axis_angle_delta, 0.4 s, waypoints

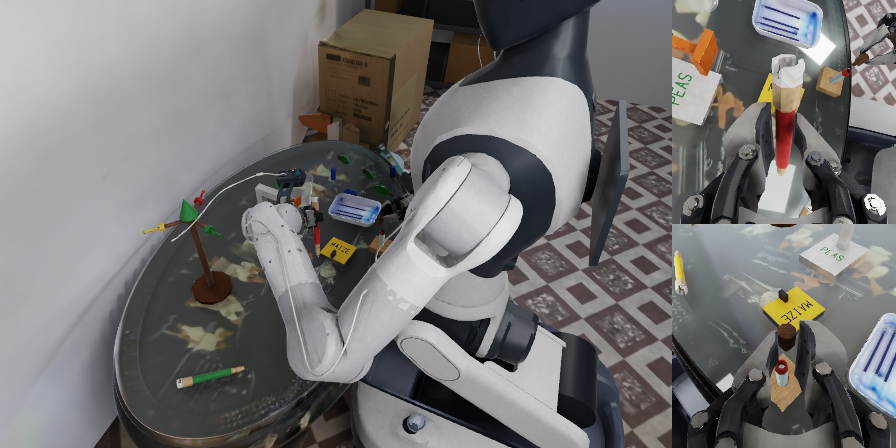R 249 -160 130, 68 69 -27, 71 -70 1, 13. L 379 10 215, 6 -81 -58, -92 -27 29, 15. Camera -47 700 958, 34 -64 -69, -89 -47 0

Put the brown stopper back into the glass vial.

right position: -0.7 -0.1 -1.4; rotation: 0.86 -0.50 -0.12 2.8; gripper: 0.0
left position: 0.0 0.0 0.0; gripper: 0.0
